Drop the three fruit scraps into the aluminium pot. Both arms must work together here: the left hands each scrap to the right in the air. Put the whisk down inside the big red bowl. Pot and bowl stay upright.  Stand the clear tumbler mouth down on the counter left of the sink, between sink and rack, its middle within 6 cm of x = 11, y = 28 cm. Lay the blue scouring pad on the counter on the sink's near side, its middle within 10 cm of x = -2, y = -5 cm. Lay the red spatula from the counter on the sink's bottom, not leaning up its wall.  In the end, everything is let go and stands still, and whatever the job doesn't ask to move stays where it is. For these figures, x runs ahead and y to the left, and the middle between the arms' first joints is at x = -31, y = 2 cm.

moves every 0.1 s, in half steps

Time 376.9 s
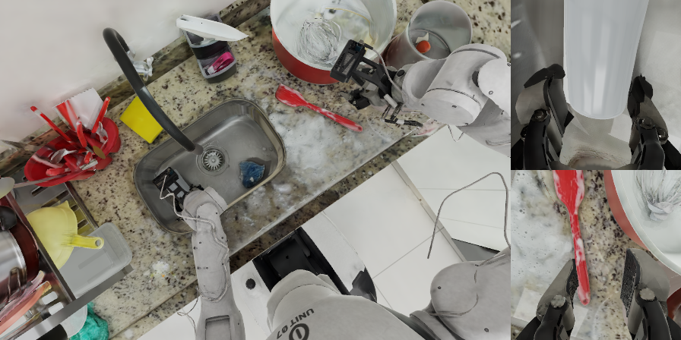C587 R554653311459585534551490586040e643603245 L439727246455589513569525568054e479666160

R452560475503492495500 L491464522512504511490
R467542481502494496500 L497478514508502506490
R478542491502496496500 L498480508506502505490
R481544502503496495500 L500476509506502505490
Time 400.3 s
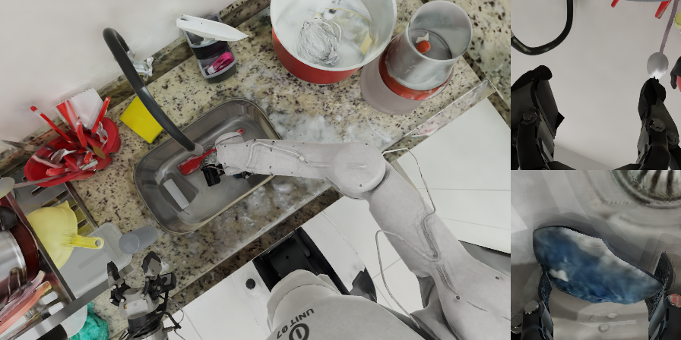C587 R488736273501600499464501593089e554635259 L430645215478500597403500478074e491653089

R504502497498500499493
R502502496498498499495
R502502496498498499495
R504484497500500500506
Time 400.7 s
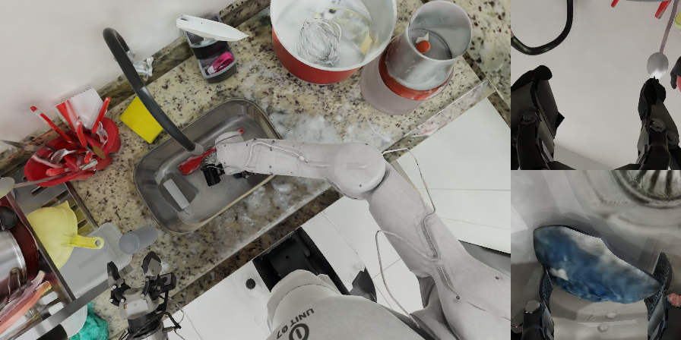C587 R488736273501600498464502593088e554635259 L430645215478500597403500478074e491653089

R504466497
R498452504
R490446511
R490464511502500501506
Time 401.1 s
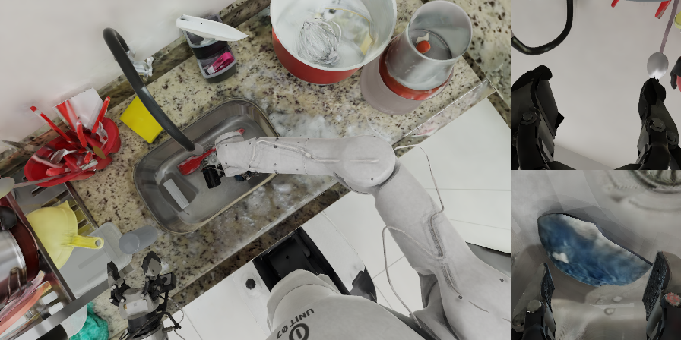C587 R489730271502600497463503593084e557633262 L430645215478500597403500478074e491653089

R493480510
R495488511
R500500500500500500506
hold
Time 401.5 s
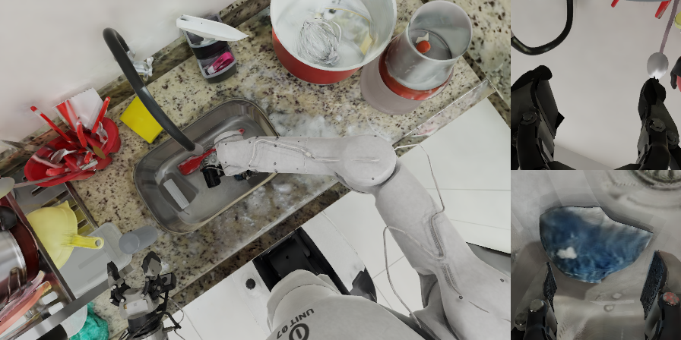C587 R489729271502600497464504593080e557632262 L430645215478500597403500478074e491653089

hold
R499498502500500500506
hold
hold
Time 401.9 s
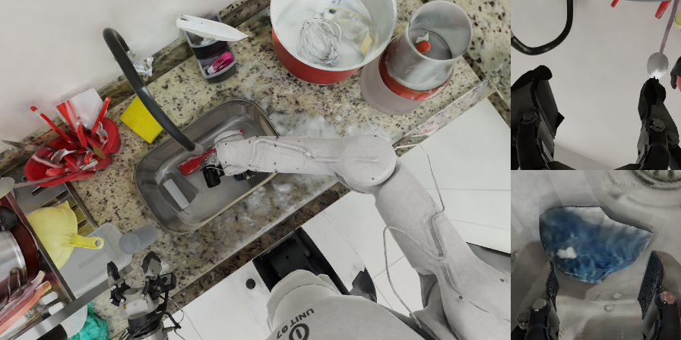C587 R489730271502600497464504593076e557632262 L430645215478500597403500478074e491653089

R499498502500500500506
hold
hold
R499498502502500501506
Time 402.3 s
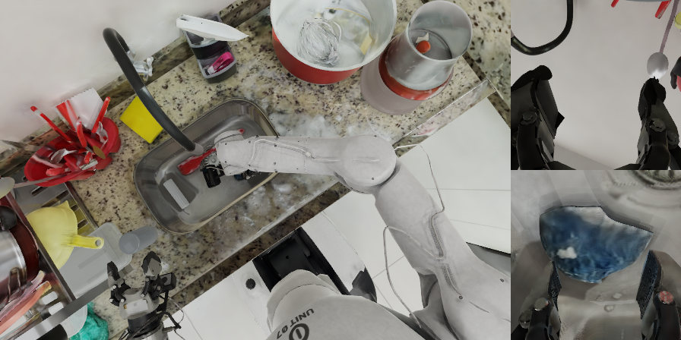C587 R489730271502600497464504593072e557632262 L430645215478500597403500478074e491653089

hold
hold
R499498502500500500506
R499498502
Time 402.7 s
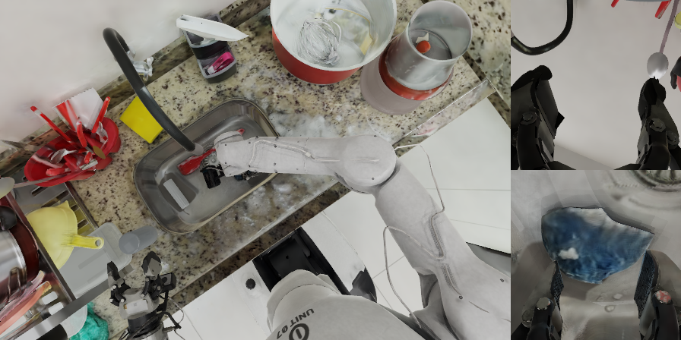C587 R489730271502600497464504593068e557632262 L430645215478500597403500478074e491653089

R499500502
R499500502500500500506
hold
hold
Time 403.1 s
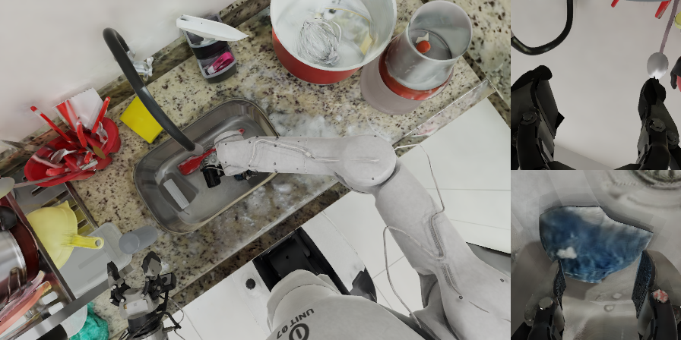C587 R489730271502600497464504593064e557632262 L430645215478500597403500478074e491653089

R500498500500500500506
hold
hold
R498500499500500500506
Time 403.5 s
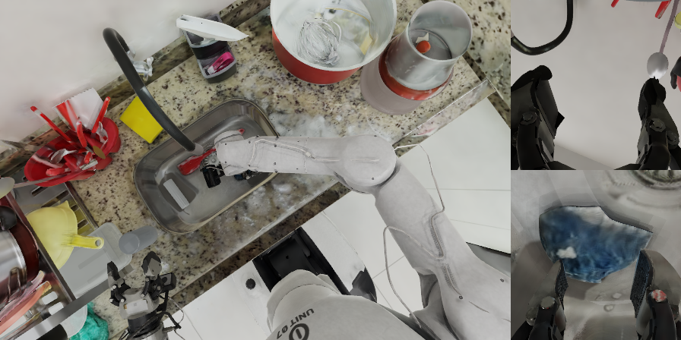C587 R489729272502600497464504593060e557632262 L430645215478500597403500478074e491653089

hold
hold
R500500500500500500506
hold
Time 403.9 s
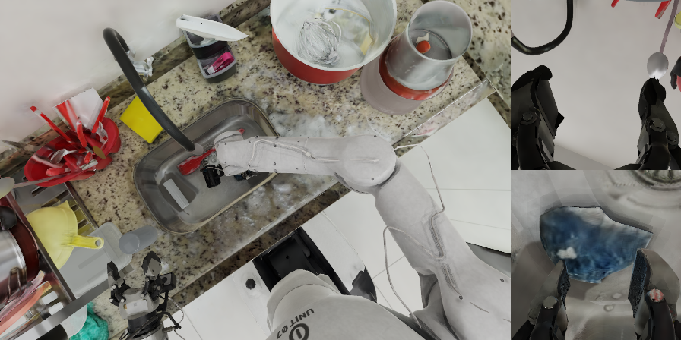C587 R489729271502600497464504593055e557632262 L430645215478500597403500478074e491653089

hold
R500500500500500500506
hold
hold
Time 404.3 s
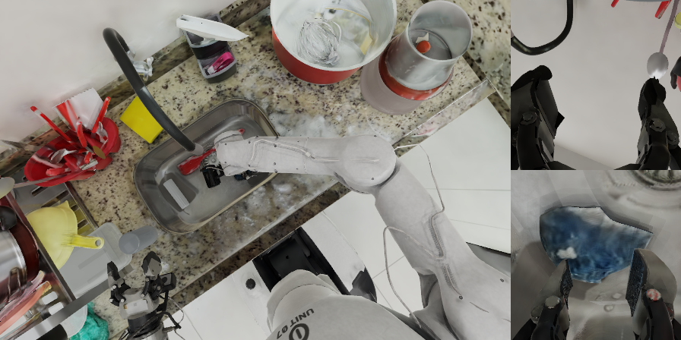C587 R489729271502600497464504593051e557632262 L430645215478500597403500478074e491653089

R500500500500500500506
hold
hold
R500500500500500500506
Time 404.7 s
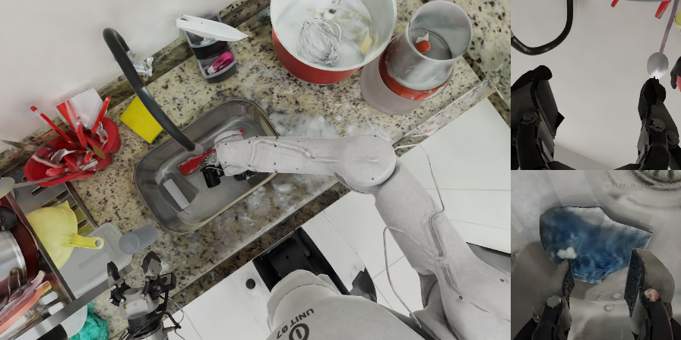C587 R489729271502600497464504593047e557632262 L430645215478500597403500478074e491653089

hold
hold
R500500500500500500506
hold
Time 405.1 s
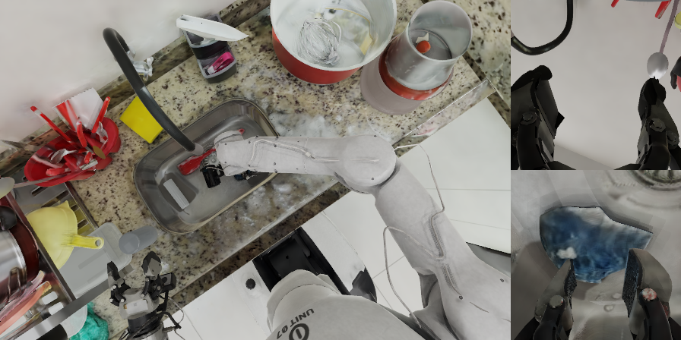C587 R489729271502600497464504593043e557632262 L430645215478500597403500478074e491653089

hold
R500500500500500500506
hold
hold
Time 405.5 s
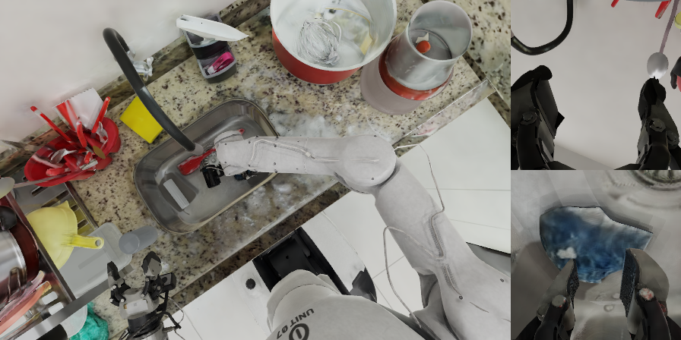C587 R489729271502600497464504593039e557632262 L430645215478500597403500478074e491653089

R500500500500500500506
hold
hold
R500500500500500500506
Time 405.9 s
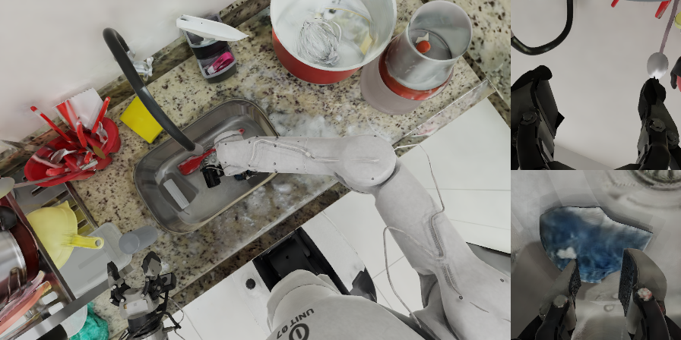C587 R489729271502600497464504593035e557632262 L430645215478500597403500478074e491653089

hold
hold
R500500500500500500506
hold
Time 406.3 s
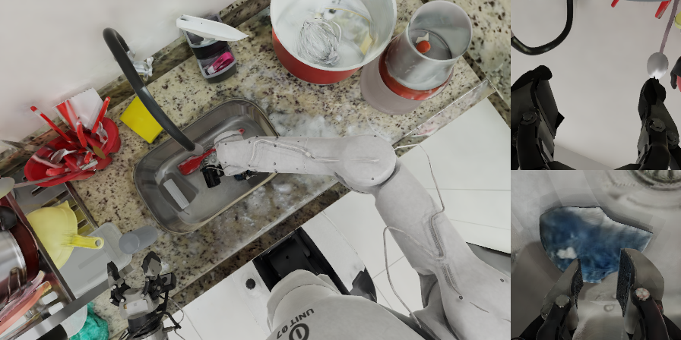C587 R489729271502600497464504593031e557632262 L430645215478500597403500478074e491653089

hold
R500500500500500500506
hold
hold
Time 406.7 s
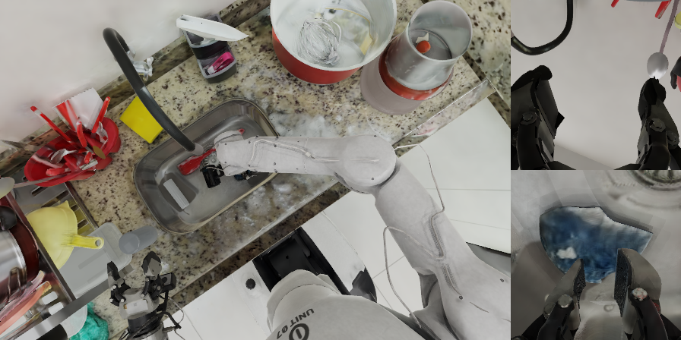C587 R489729271502600497464504593027e557632262 L430645215478500597403500478074e491653089

R500500500500500500506
hold
hold
R500500500500500500506
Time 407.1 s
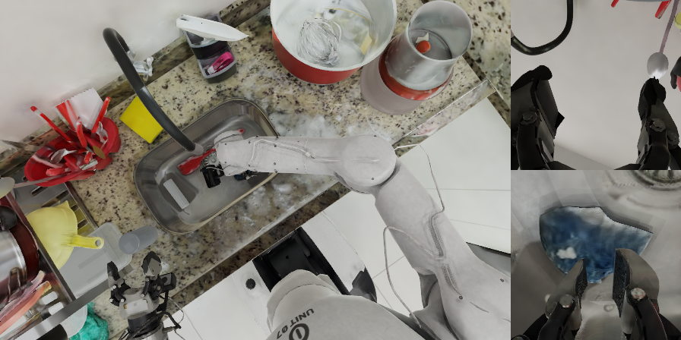C587 R489729271502600497464504593023e557632262 L430645215478500597403500478074e491653089

hold
hold
R500500500500500500506
hold
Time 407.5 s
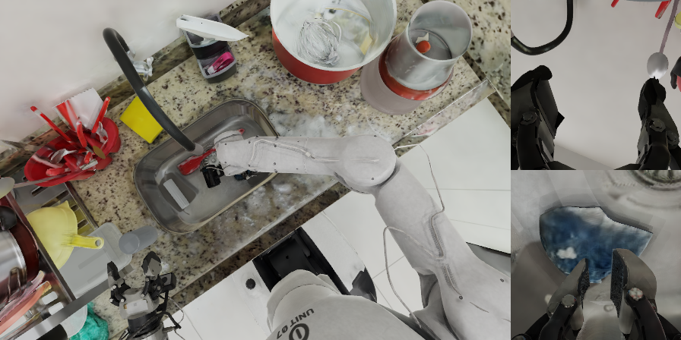C587 R489729271502600497464504593018e557632262 L430645215478500597403500478074e491653089

hold
R500500500500494500540
R498500499500488500540
R495500497502482501540
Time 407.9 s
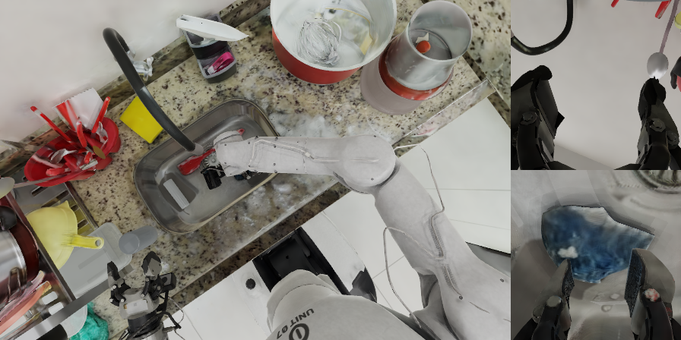C587 R489730271503600497458504591054e556632262 L430645215478500597403500478074e491653089

R493500496501478503540
R493500496501476503540
R495500497502476501531
R496500495502480501515
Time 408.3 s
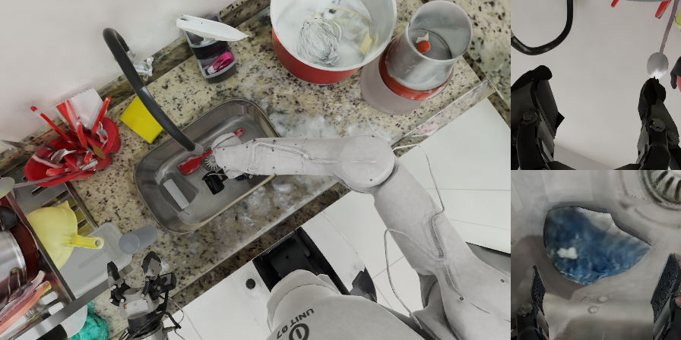C587 R488730271502600498444502583103e556631262 L430645215478500597403500478074e491653089

R496500495502486501505
R496500498500492500511
R498500499500496500510
R499500502500500500507
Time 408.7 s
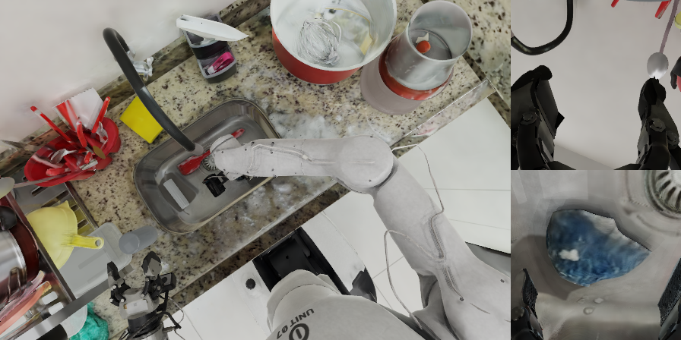C587 R488730270502600498440502580114e555631262 L430645215478500597403500478074e491653089

hold
hold
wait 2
R500514500
R500528500
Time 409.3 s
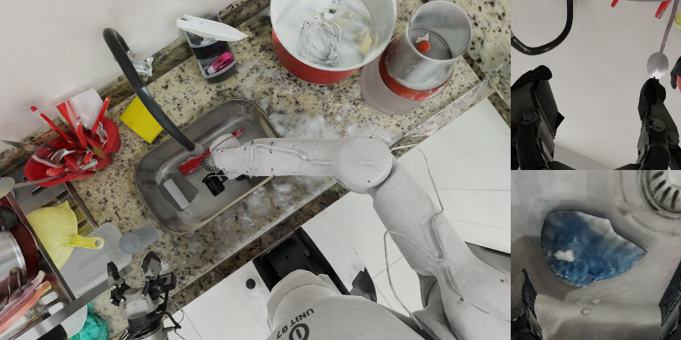C587 R487730272501600499440501580115e554631261 L430645215478500597403500478074e491653089

R504532497
R508534488
R508530488
R507528490
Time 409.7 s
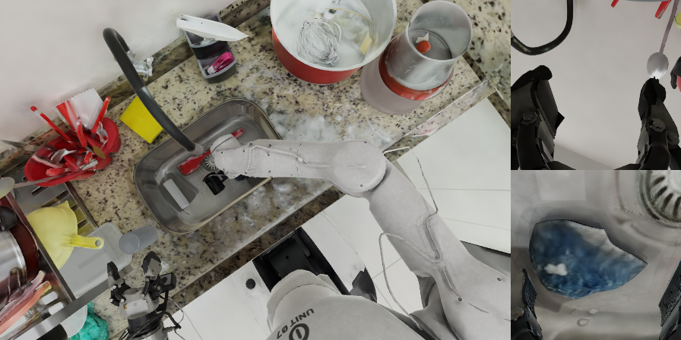C587 R487735272501600499440501580115e553633260 L430645215478500597403500478074e491653089

R507520490498500499495
R507514490498500499495
R507510490498500499493
R507510490498500499493
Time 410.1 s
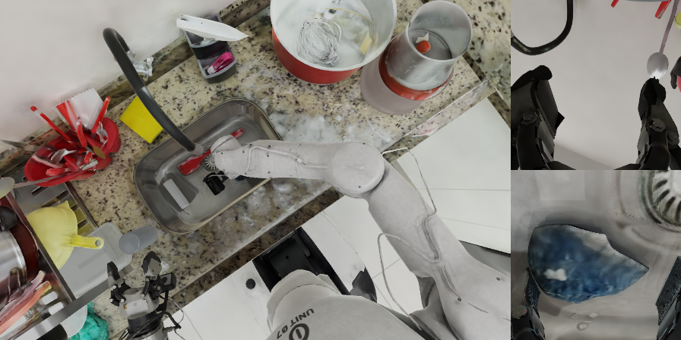C587 R486735272501600499440501580108e553633259 L430645215478500597403500478074e491653089

R507510490498500499493
R507510490498500499493
R505508494498500499493
R504504497498500499493
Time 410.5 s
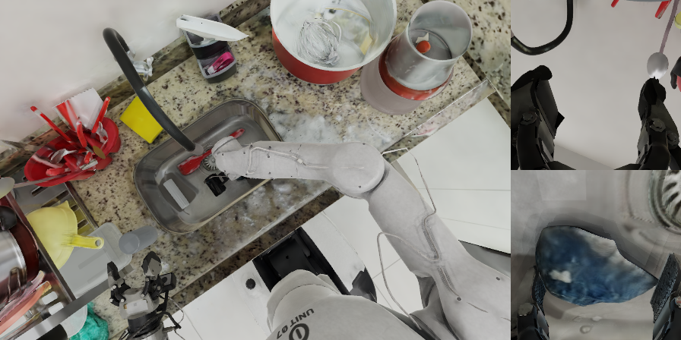C587 R487736271501600499440502580099e553634259 L430645215478500597403500478074e491653089

R501502498500500500493
R501502498500500500493
R501502498500500500493
R501500498500500500493
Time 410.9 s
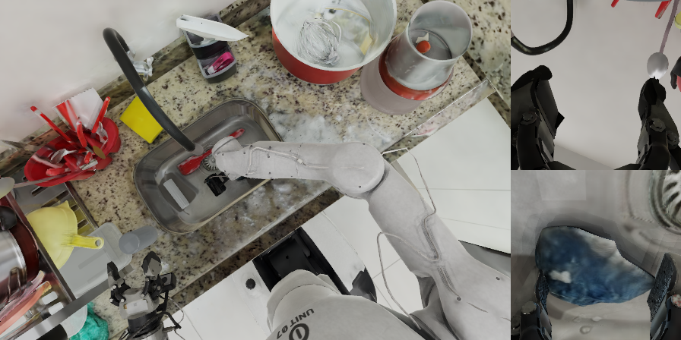C587 R487737271501600499440501580094e553634259 L430645215478500597403500478074e491653089

R501500498498500499495
R501500498498500499495
R500484500500500500506
R502466501
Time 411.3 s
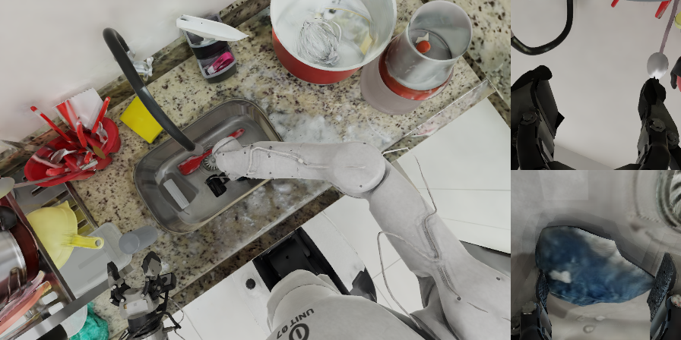C587 R488736269502600497440503580094e554634260 L430645215478500597403500478074e491653089

R495452504
R488442514
R489460512
R490478511
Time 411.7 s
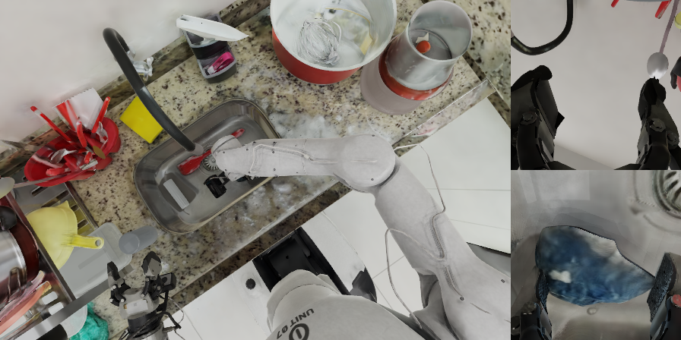C587 R489730269502600497440503580094e556631262 L430645215478500597403500478074e491653089

R493488510
R493488510
R492488512
R490488511
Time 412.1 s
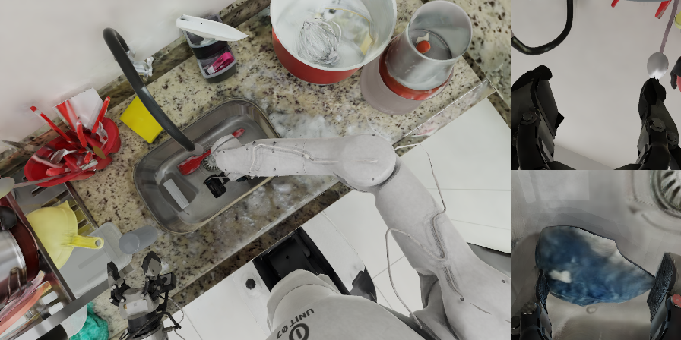C587 R488729270502600498440503580094e556631263 L430645215478500597403500478074e491653089

R494492508
R497496505
R496498503
R497498501
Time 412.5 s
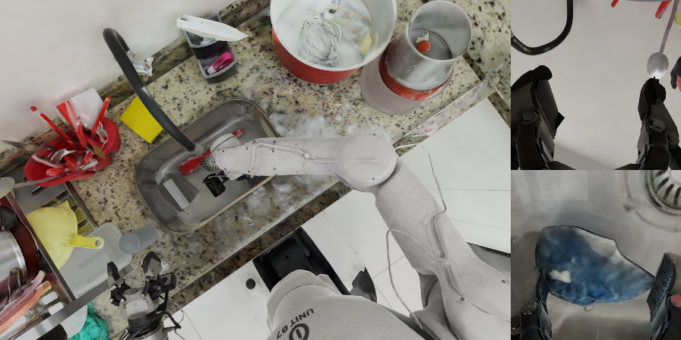C587 R488728270501600498440502580094e556630263 L430645215478500597403500478074e491653089

hold
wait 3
R500476500499506502500
R500454500499512506500
R503422504499520511500
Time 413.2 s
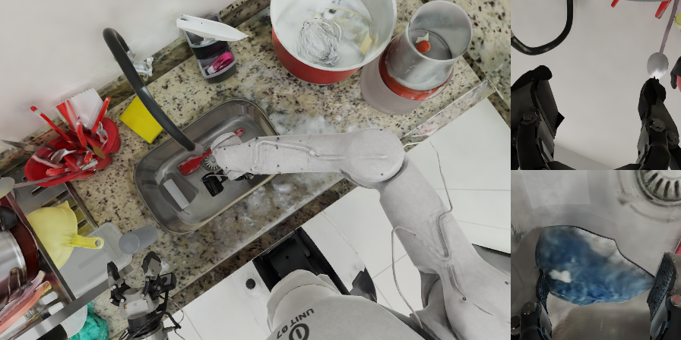C587 R488722270498600498446501584094e560627265 L430645215478500597403500478074e491653089

R508404502496526512500
R508390502496530512500
R509386500497530510500
R513388491497530510500
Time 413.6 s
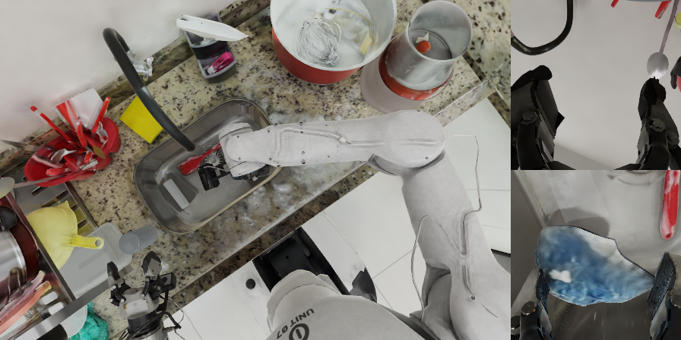C587 R490701270491600497466500594093e571619271 L430645215478500597403500478074e491653089

R520390483498532508500
R533410465497534505500
R540430448498534504500e546450512
R546462440496530498500e536454509
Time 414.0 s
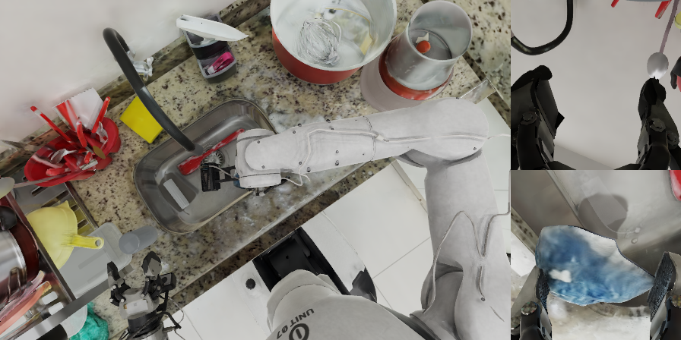C587 R496684261487599497492502600093e580612274 L430645215478500597403500478074e491653089

R548480446500526496500
R542492452500522496500
R543500448497522492500
R544506444497530487500e499474502
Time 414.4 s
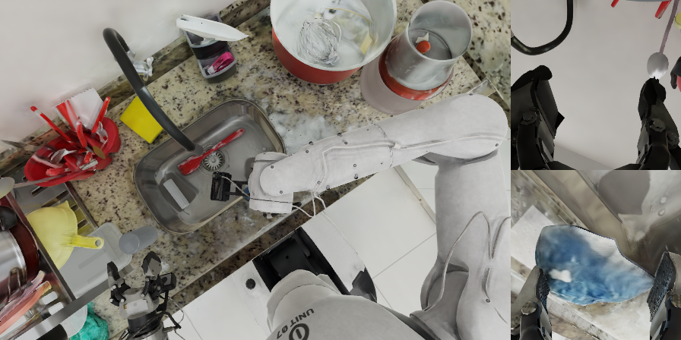C587 R504682251491600499513503599093e583609274 L430645215478500597403500478074e491653089

R531506462497518492500e495466502
R517510484500510491500
R514516489501518489500
R510524489500514491500
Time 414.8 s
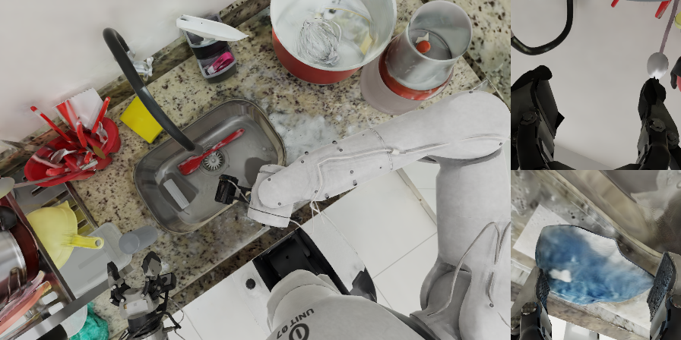C587 R508683247497600500525501597093e581605274 L430645215478500597403500478074e491653089

R506532492498508495500e485492499
R506538492497504496500e487492500
R506532501
R503518504501500498521
